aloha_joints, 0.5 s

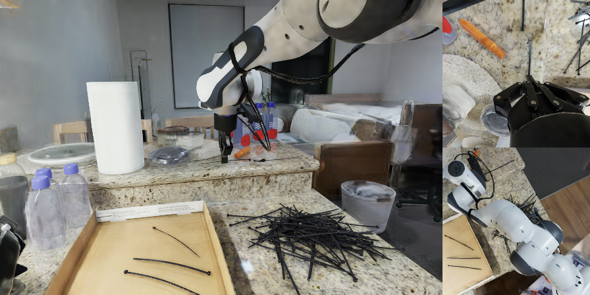R joints 9 35 -7 -83 0 131 -70, 767 28 140, 19 -6 -98, -94 26 -20, 4. Camera 1 412 399, 87 -42 -25, -44 -90 -1
[0.151, 0.608, -0.124, -1.452, 0.004, 2.283, -1.228, 0.04]

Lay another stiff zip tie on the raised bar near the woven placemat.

[0.130, 0.635, -0.104, -1.424, 0.011, 2.293, -1.242, 0.00]
